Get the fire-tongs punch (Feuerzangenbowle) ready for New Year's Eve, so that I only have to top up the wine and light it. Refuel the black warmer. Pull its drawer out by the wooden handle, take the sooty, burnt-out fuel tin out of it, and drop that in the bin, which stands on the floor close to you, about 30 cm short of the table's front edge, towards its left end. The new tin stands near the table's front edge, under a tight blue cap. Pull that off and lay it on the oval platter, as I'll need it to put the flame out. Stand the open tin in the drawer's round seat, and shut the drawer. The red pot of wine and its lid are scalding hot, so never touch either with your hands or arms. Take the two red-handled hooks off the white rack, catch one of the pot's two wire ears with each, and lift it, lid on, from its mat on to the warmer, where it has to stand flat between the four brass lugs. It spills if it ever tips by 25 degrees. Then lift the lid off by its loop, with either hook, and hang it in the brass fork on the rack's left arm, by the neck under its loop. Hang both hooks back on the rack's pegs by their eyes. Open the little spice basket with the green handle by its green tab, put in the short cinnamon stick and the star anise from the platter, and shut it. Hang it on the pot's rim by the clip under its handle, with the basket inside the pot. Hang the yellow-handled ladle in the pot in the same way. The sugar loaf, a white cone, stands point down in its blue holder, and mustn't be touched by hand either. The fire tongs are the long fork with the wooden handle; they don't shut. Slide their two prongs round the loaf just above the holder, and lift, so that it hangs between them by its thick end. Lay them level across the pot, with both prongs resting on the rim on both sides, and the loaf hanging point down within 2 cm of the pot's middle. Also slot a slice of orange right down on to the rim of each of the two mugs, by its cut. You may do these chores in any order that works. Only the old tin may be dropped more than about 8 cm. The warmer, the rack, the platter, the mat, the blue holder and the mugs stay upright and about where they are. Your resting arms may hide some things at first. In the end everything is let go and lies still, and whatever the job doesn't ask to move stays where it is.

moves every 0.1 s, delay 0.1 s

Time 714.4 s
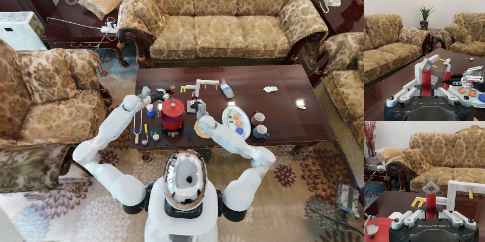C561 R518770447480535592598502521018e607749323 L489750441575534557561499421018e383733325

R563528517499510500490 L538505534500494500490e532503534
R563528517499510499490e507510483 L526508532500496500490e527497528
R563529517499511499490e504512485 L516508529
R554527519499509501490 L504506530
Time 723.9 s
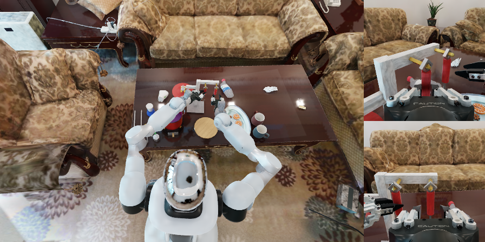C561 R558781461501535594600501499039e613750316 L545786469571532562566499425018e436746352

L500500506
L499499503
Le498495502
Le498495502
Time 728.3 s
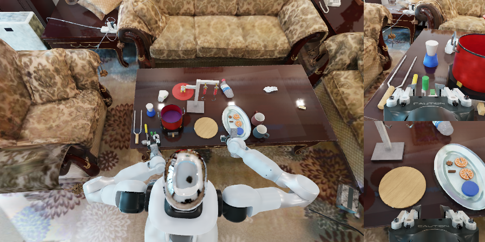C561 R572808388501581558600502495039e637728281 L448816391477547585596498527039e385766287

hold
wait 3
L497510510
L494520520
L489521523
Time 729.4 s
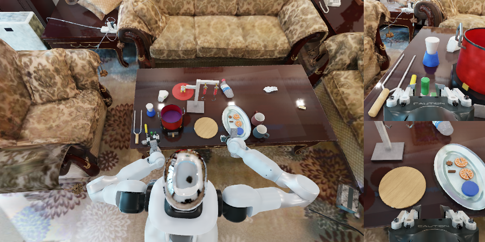C561 R573808388501581558600502495039e637728281 L445825401477547585596498527039e388770288

L499501502500501500460
L499500500500500500472
L499499500500500500485
L499499500500500500485
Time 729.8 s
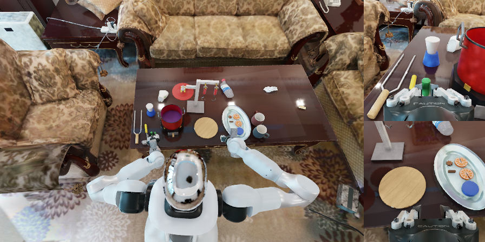C561 R573808388501581558600502495039e637728281 L444825402478547585596498527016e388770288

L500499500500500500485
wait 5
R500508500504498500494 L500491500
R501515501509497500494 L499481500
R504534495516494501478 L512472499501506500490
R504545494523492501481 L525469497501512500490
R508556487521492500471 L546477491500522499490e487486494
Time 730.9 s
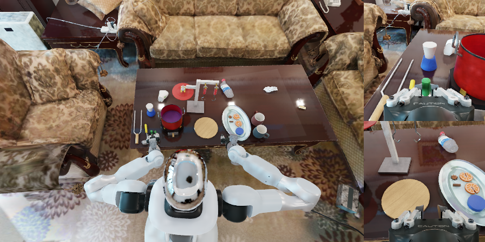C561 R572812392496565576600503503025e637728277 L447818402482547586598498521016e385767288

R506554488520492501480 L560485487500529499490e486485493
R506540492513495500491 L563491485500530500490
R507531492507498499500 L564491487500530500490
R502512499504499500500 L565494492500528500490
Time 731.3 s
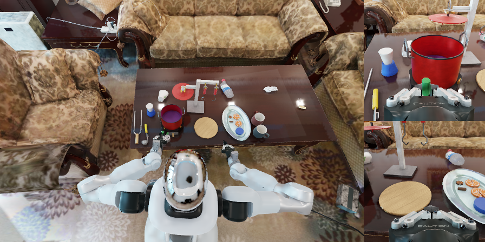C561 R574828389487543589599501513000e636735274 L471812396518547586598497481016e380761288

R501509497 L563495498500526501490
R500502499 L563499503500524500490
L563501507500523500490e521517525
L564504509500522500490e526518530
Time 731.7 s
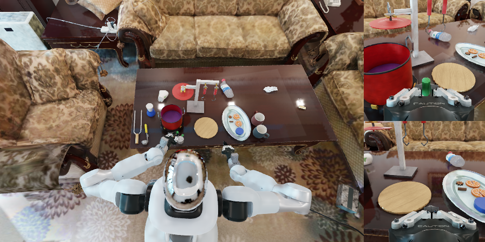C561 R574830389487542590599501514000e635737274 L498809394549547573584498445016e383761297

L563501511500521500490
L563502511500521501490
L564504509500522500490
L564505509500522500490
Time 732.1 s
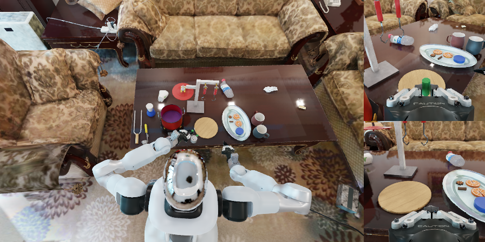C561 R574830389487542590599501514000e635737274 L525809396570547553561498421016e395766312

L562506511499521501490
L562505511499521501490
L562505511500521501490
L554506510500519501490
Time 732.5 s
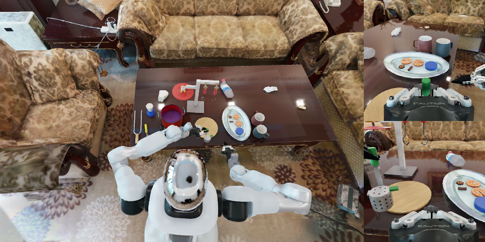C561 R574830389487542590599501514000e635737274 L551809398584547528532498405016e412764331

L547506510500516501490
L530506509500510501490
L518505506500506501490
L507505503
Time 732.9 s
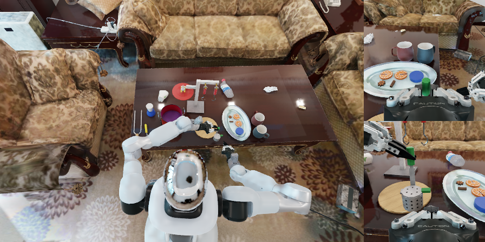C561 R574830389487542590599501514000e635737274 L568809400588547510512498401016e429759343

L503502502
hold
hold
hold
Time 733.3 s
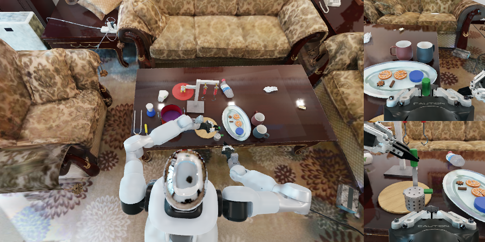C561 R574830389487542590599501514000e635737274 L569810401587548509511498401016e431758344

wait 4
R498502508
R497504516
R496501524
R496500527
R498491520
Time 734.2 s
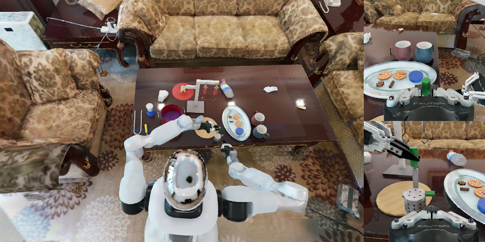C561 R573832394487543589599501514000e634740276 L569810401588548509511498401016e431758344

R500482512
R499475505
R497472503
R492471501
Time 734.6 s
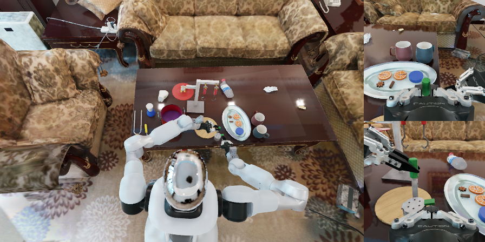C561 R572827398487543589599501514000e634739278 L569810401588547509511498401016e431758344

R489472501
R484475500
R482477500
R478482499e498506498
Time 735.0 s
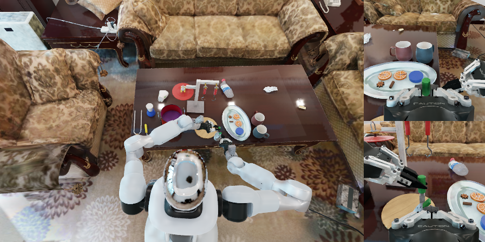C561 R568818398487543589599501514000e635736277 L569810401588547509511498401016e431758344

R476485498e497509499
R472492496
R472496495
R475499496
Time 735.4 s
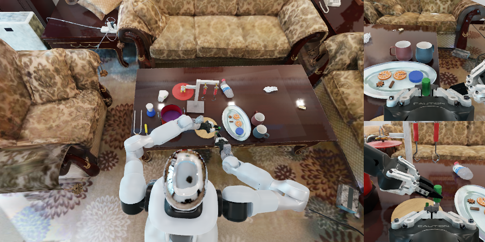C561 R559814397488542590599500513000e634740278 L569810401588548509511498401016e431758344

R479502496
R487502497
R494501498
R498501499
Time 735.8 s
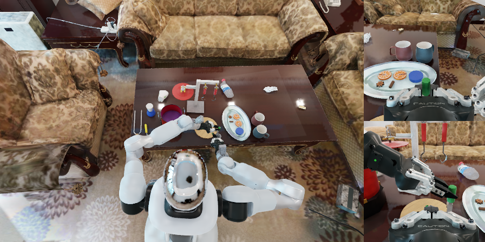C561 R553814397487542590599501514000e632744280 L569810401588548509511498401016e431758344

R499501499
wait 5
R504495491
R508490483
R525492486498501501518
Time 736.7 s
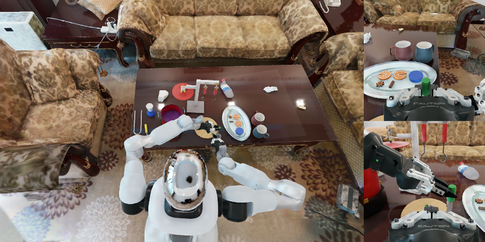C561 R554813394487542590599501514000e633741278 L569810401588548509511498401016e431758344

R540496493495503501518
R554500509494506500540
R554503521493506500530
R548510537492508499520
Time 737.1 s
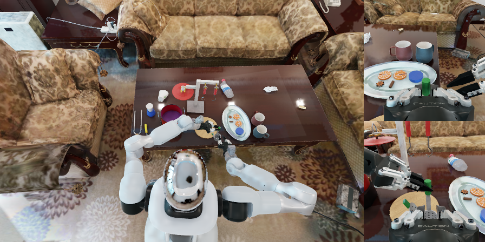C561 R566813391489548587599504510024e637732274 L569810401588548509511498401016e431758344

R539515547492509499506
R525519555492509500500e484537526
R523522558491509500500e479541532
R522523560491510501500
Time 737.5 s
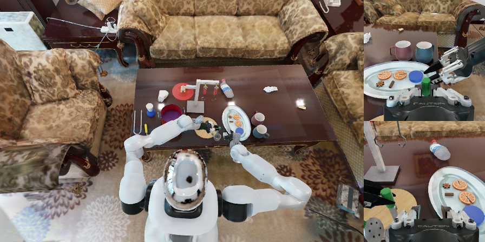C561 R583823409500562579600504497044e633739282 L569810401588548509511498401016e431758344

R524523560492510501500
R524523560492510500500
R523523558491510500500
R520520552492509501500
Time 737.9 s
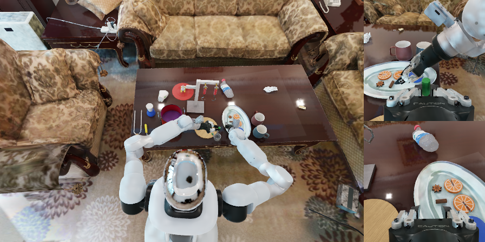C561 R590833428508571570599503486044e623751297 L569810401588548509511498401016e431758344

R518518545493508501500
R514512530495506500500
R509506520497504500500
R505503510
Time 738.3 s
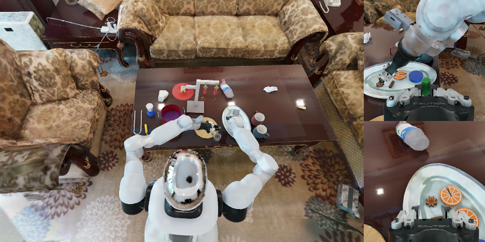C561 R597841446514578561597502475044e610755315 L569810401588548509511498401016e431758344

R502500504
hold
R499498501
R499498501
R499499501
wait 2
R501510508
R503521515
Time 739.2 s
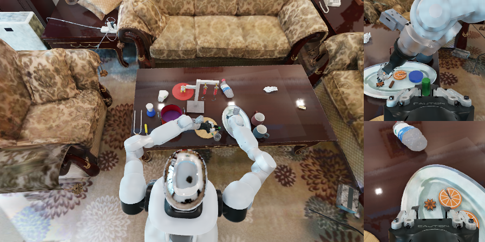C561 R598842449514578560597502474044e607755318 L569810401588548509511498401016e431758344

R504524511
R506520506
R505515504
R503511503
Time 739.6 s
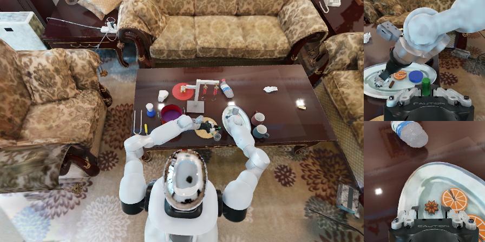C561 R599849453514579560597502474044e601756323 L569810401588548509511498401016e431758344

R501506502500500499460
R501502501500500499460
R500501500500500500468
R501500500500500500473
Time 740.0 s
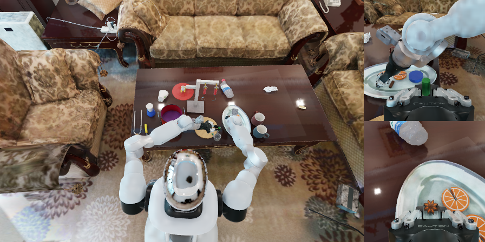C561 R599852453515578560597502474028e599756324 L569810401588548509511498401016e431758344

R501501500500500500473
R501501500500500500473
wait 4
R499484495
R498467491
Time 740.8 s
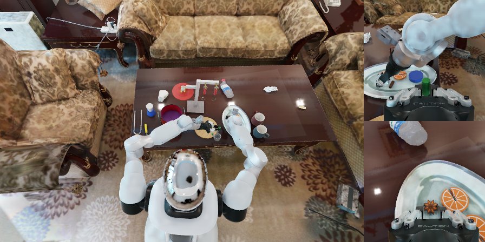C561 R600852453515578560597502474028e599756324 L569810401588548509511498401016e431758344

R495464473501498501490
R491472455501496501490
R489480442499495500490
R486478443500495500490
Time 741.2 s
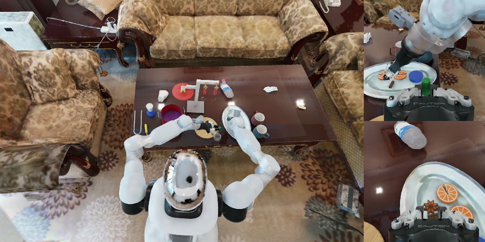C561 R598839440514579560597502476028e614753311 L569810401588548509511498401016e431758344

R486476445500495500490e536478459
R487477443500496500490e533473461
R484477446500495500490
R478480448499493500490
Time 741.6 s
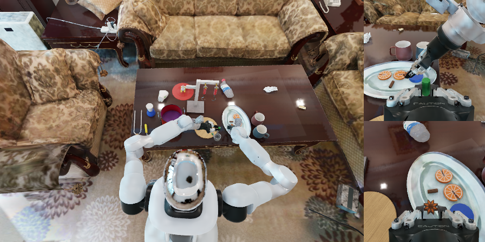C561 R593829419510578561598502481028e627745295 L569810401588548509511498401016e431758344

R469482457500490500490
R460483464500489500490
R451485469500487500490
R446485473500485500490
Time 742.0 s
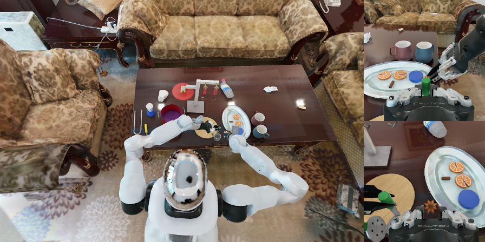C561 R579822403502578562600501495028e633739286 L569810401588548509511498401016e431758344

R459497482500489501490
R472508491500493501490
R487517496499497500490
R495520498
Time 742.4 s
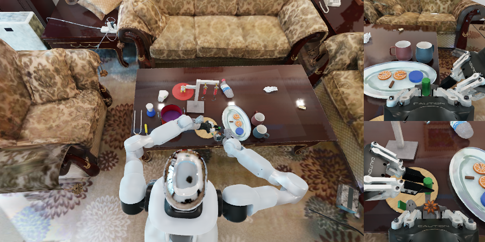C561 R565822397493578562600502508028e632739286 L569810401588548509511498401016e431758344

R501518500
R501516499
R500510498500500500514e500498503
R500505498500500500507e501496503
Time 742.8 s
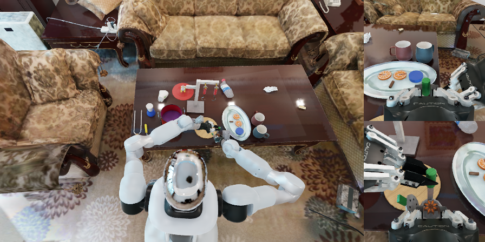C561 R564828397493578562600502509029e631742287 L569810401588548509511498401016e431758344

R501500500500500500505
hold
hold
hold
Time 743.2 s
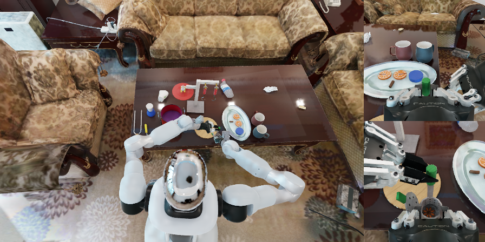C561 R564829397493578562600502509035e631741288 L569810401587548509511498401016e431758344

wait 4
R501492498
R501484496
R508478500
R514478503500501499500
R534492515501503499508
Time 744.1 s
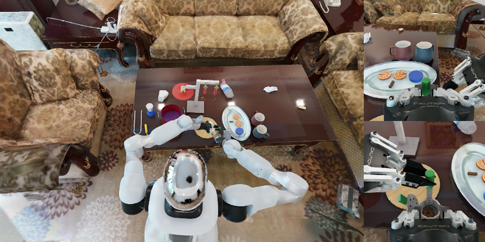C561 R566823395493579561600502509035e633738286 L569810401588548509511498401016e431758344

R547507525501504500509
R555518533500505499509
R549520539500504498505
R538523546500504499500
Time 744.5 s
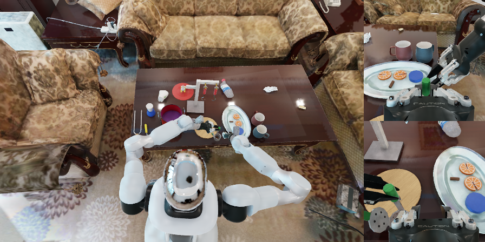C561 R582826405495578562600502505044e633736287 L569810401588548509511498401016e431758344

R532525550500504500500
R529527551499504499500
R529527551499506499500
R522521541500506500500
